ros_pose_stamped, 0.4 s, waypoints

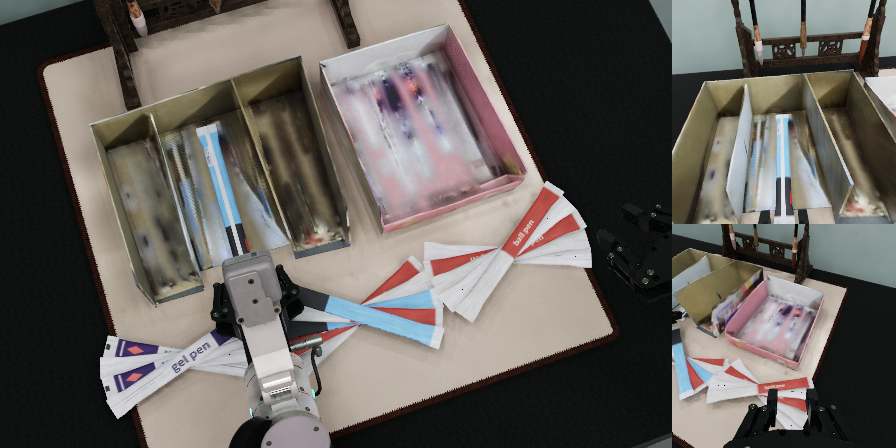R 383 -286 148, 78 41 -47, 47 -88 1, 28. L 475 58 35, 87 0 -49, 0 -100 0, 28. Camera 179 49 1000, 31 -9 -95, -28 -96 0
right_pose: {position: {x: 0.3829, y: -0.2855, z: 0.1481}, orientation: {x: -0.831, y: -0.208, z: -0.502, w: 0.120}}
right_gripper: {position: 0.0281}
left_pose: {position: {x: 0.4748, y: 0.0583, z: 0.0347}, orientation: {x: -0.864, y: -0.001, z: -0.504, w: 0.001}}
left_gripper: {position: 0.0277}

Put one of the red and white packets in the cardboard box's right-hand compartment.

right_pose: {position: {x: 0.3831, y: -0.2857, z: 0.1478}, orientation: {x: -0.831, y: -0.208, z: -0.503, w: 0.119}}
right_gripper: {position: 0.0277}
left_pose: {position: {x: 0.4292, y: 0.0133, z: 0.0677}, orientation: {x: -0.852, y: 0.110, z: -0.511, w: -0.048}}
left_gripper: {position: 0.0279}
